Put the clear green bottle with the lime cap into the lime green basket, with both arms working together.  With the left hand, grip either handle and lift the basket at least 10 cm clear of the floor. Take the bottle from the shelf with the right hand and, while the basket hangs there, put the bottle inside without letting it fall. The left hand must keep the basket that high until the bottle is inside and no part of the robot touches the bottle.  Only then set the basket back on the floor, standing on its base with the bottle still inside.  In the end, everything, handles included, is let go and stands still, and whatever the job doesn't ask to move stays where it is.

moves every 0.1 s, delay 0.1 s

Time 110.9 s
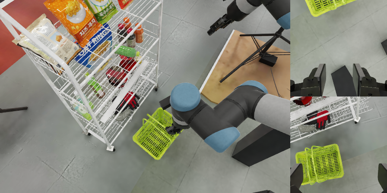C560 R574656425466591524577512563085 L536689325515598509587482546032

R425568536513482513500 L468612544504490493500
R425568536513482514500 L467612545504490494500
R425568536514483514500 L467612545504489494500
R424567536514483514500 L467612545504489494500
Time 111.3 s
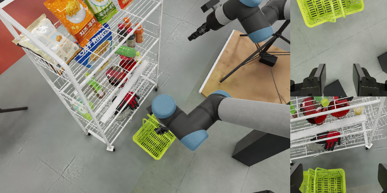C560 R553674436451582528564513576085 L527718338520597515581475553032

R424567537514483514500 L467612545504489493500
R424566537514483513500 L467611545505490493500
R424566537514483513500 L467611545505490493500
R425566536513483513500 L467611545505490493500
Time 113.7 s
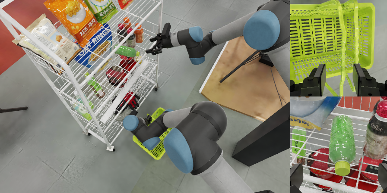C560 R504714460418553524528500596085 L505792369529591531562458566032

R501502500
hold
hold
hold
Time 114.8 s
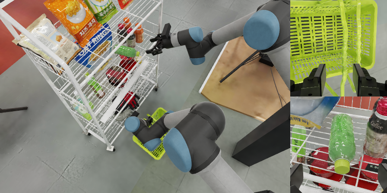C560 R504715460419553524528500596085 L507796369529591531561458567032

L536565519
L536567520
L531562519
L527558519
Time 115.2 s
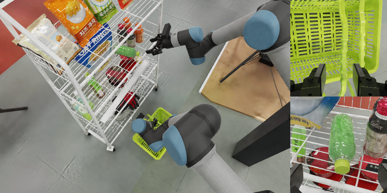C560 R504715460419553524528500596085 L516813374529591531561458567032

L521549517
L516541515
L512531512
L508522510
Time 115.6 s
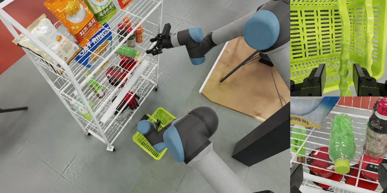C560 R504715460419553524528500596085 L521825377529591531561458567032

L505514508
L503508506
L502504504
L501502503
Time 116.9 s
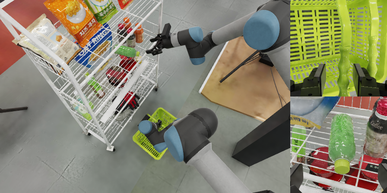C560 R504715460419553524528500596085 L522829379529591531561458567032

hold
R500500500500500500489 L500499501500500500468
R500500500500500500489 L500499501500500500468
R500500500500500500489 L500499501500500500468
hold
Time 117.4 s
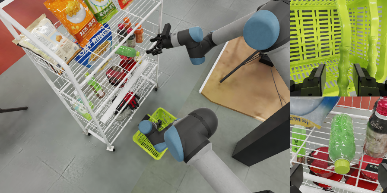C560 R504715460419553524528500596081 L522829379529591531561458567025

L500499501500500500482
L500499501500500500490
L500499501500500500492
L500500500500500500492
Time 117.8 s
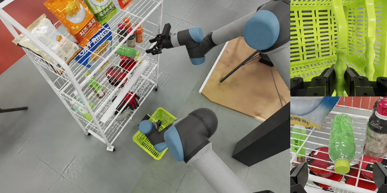C560 R504715460419553524528500596074 L522829379529591531561458567008

L499500500500500500492
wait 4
R497502501500500499500 L502497503
R495504502 L504494505
R488510504499501498500 L511485513
R482516506499501497500 L517477521
R472527509498501495500 L525468532
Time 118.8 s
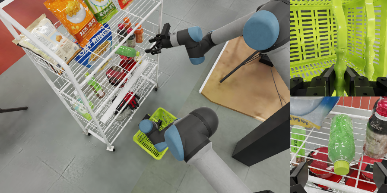C560 R503716461419554524529500596074 L524827380529591531561458567008

R464535512498500493500 L532461541
R457542514497500492500 L537458545
R452546516497500491500 L540455547
R453546515496500488500 L537451537
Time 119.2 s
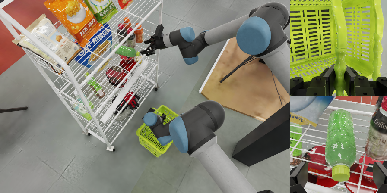C560 R495722463422558524529500596074 L531820388529591530561458567008

R456544514496500486500 L533448527
R463539511495500485500 L528439513
R469535508495500484500 L525431503
R475529506495500485500 L523426496
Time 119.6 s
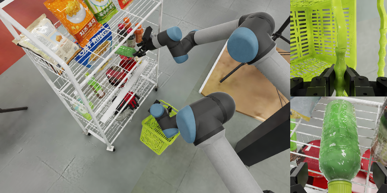C560 R484732468429567522529500596074 L540807395529591530561458567008

R480526505496500486500 L522423492
R484521503496500488500 L519428492
R487518502497500489500 L517435492
R491515501497499492500 L513448494
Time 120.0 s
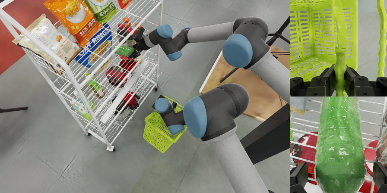C560 R479737469437575519530500595074 L545790393529591530561458567008

R493512501498499494500 L510460496
R496510500499499496500 L506473498
R498508500 L504483499
R499507499 L502490500
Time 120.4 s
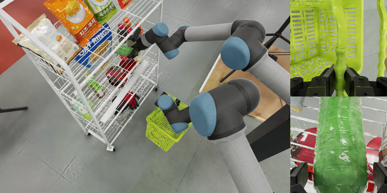C560 R477738469441578518529500596074 L547781392529591531561458567008

R500506499 L501494500
R500506499 L501495501
R500506499 L500496501
R500504499 L500496501
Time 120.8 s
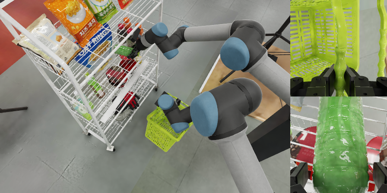C560 R477739469441579518529500596074 L547781391529591531561458567008

R500503499 L500496501
R500502499 L500496501
L500497501
L500497502
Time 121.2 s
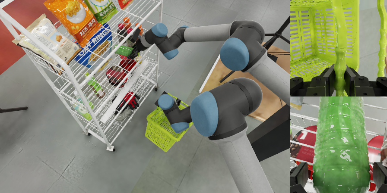C560 R477739469441579518529500596074 L547780391529591531561458567008

L500498502
L500498501
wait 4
R500500500500500500460
R500500500500500500460
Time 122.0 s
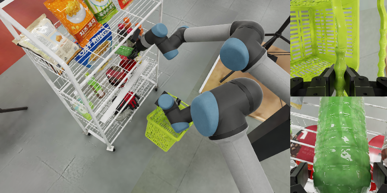C560 R477740469441579518529500596074 L547780392529591531561458567008

R500500500500500500460
hold
R500500500500500500460
R500500500500500500460
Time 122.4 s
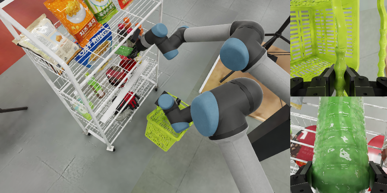C560 R477740469441579518529500596058 L547780392529591531561458567008

R500500500500500500460
R500500500500500500460
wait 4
R503494499
R505489499
R517482495
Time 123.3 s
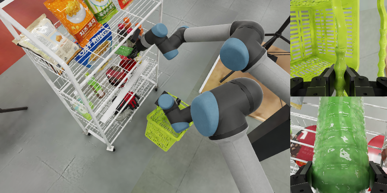C560 R477740469441579518529500596058 L547780392529591531561458567008

R528475492
R547476487
R563478483
R583482477
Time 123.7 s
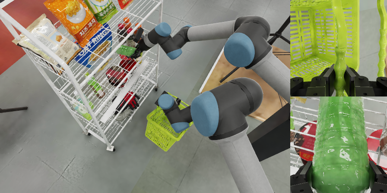C560 R483737466442579517529500596058 L547780392529591531561458567008

R598484473
R609486469
R616487467
R617498467500499502490
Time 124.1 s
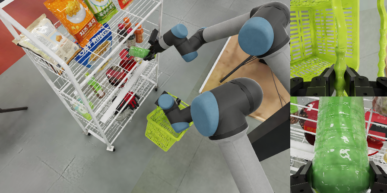C560 R509735459442580517529500596058 L547780392529591531561458567008

R617508468500497502490
R607530474499487506490
R598548479498477510490
R586566485497469513490
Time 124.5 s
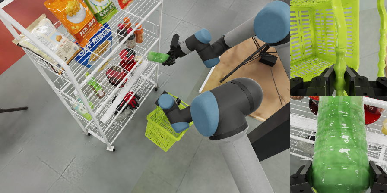C560 R536740452439578513523502597058 L547780392529591531561458567008

R578580489496464515490
R572589491496462516490
R569595492496461517490
R566596491495461518490
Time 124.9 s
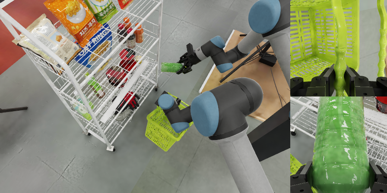C560 R554760449431571489491507599058 L547780392529591531561458567008

R563596491495461518490
R561598489495462518490
R560600488495463518490
R557599485495463517490
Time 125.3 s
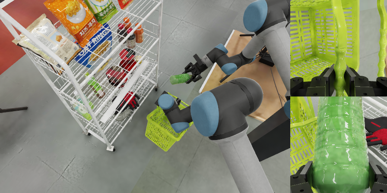C560 R568781447429562466462508592058 L547780392529591531561458567008

R554597482495464517490
R547586483496468515490
R541574484496472513490
R531556488497478510490
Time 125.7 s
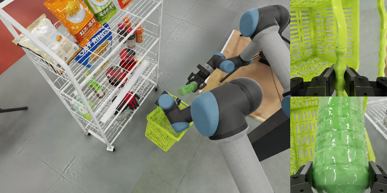C560 R582807442437550441433504575058 L547780392529591531561458567008

R523541491498484507490
R515525495499490505490
R509514498499494503490
R505507500500497502490
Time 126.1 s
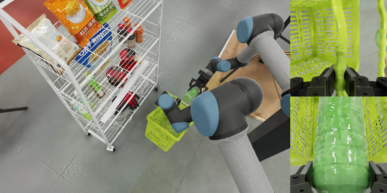C560 R586816440442546433425501566058 L547780392529591531561458567008

R503503501
R502501502
R501500502
R501500502
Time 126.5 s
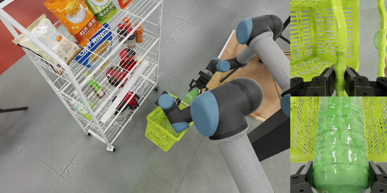C560 R587818439443545432423500564058 L547780392529591531561458567008

R501499502
R501499502
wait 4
R496499496
R492499492
R481499479
R470498466
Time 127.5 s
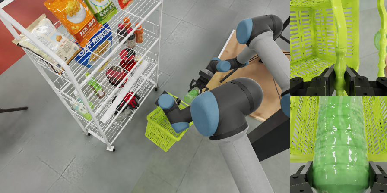C560 R587818439443545432423500564058 L547780392529591531561458567008

R458497451
R449496440
R443495433
R439495428
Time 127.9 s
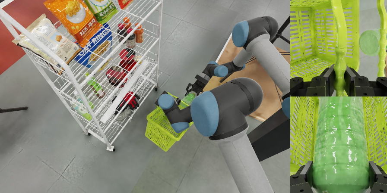C560 R578818429443545432423500564058 L547780392529591531561458567008

R440501428
R441508429
R446522432501500499490
R449534435502500498490
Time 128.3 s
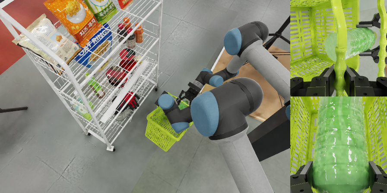C560 R562818411443546432424500564058 L547780392529591531561458567008

R456547443504500496490
R462555450505500496490
R468558459505500496490
R473558465505500496490
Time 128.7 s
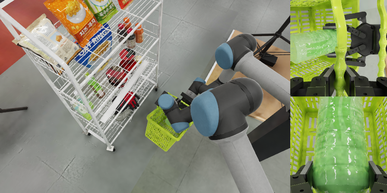C560 R552830398444550434424500564058 L547780392529591531561458567008

R478553471504500496490
R481548474504500497490
R485540479503500497490
R488534482503500498490
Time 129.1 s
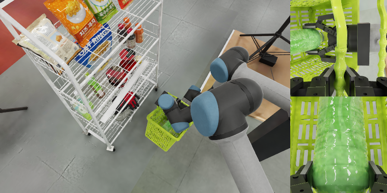C560 R547842392446554436424500565058 L547780392529591531561458567008

R491525486
R493519489
R496512492
R498507494
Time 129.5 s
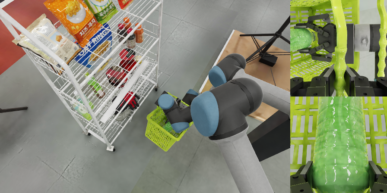C560 R545848390446556437424500565058 L547780392529591531561458567008

R499504495
R499502496
R500502497
R500501497
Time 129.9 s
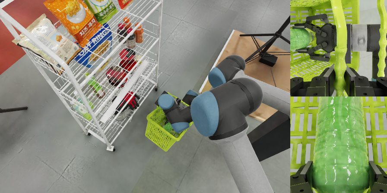C560 R544849389446556437424500565058 L547780392529591531561458567008

R500501497
R500501497
R500501497
R500501497
R500501497
R500500498
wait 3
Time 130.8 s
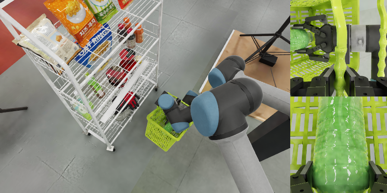C560 R544849388446556437424499565058 L547780392529591531561458567008

hold
R500500500500500500527
R500499500500500500527
R501499501500500500527
R501499501500500500527
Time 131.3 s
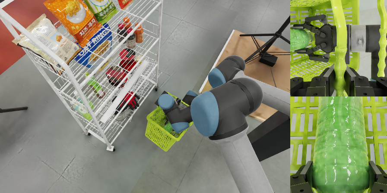C560 R544849388446556437424499565059 L547780392529591531561458567008

R502496503500500500525
R504494505499500500509
R509485512
R514477519
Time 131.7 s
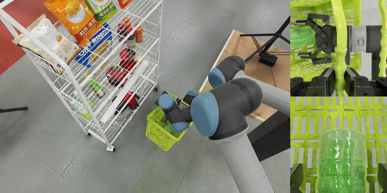C560 R545848388446556436423500564085 L547780392529591531561458567008

R522465529498500502500
R528454537498500502500
R537444548497500503500
R544437555496500503500
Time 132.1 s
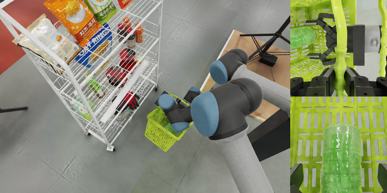C560 R550840395446554435423500564085 L547780392529591531561458567008

R550439561497500503500
R553443565497500503500
R559453570498500502500
R563462575
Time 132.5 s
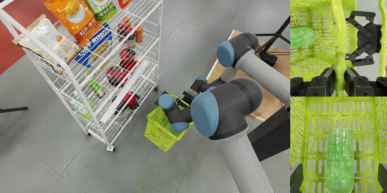C560 R560828407445551434423500564085 L547780392529591531561458567008

R565471577
R565478577
R559483569
R552487561
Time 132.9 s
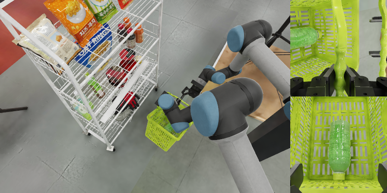C560 R575821425444550434423500564085 L547780392529591531561458567008

R540490548
R530492537
R519494525
R512495517
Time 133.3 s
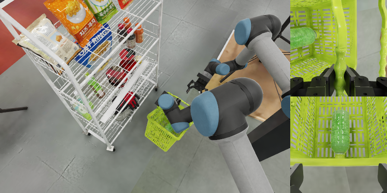C560 R586819436444550433423501564085 L547780392529591531561458567008

R506496511
R503497508
R502497506
R501497505
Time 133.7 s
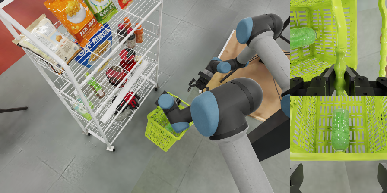C560 R588818439444550433423501564085 L547780392529591531561458567008

R501497505
R501497505
R501498505
R501498504
R501498503
R500499502
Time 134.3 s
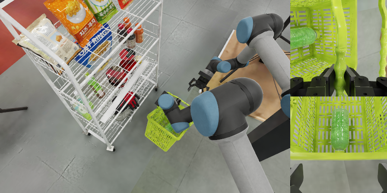C560 R588818440444550433423500564085 L547780392529591531561458567008

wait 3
L500505500
L500509500
L500523500
L500535500
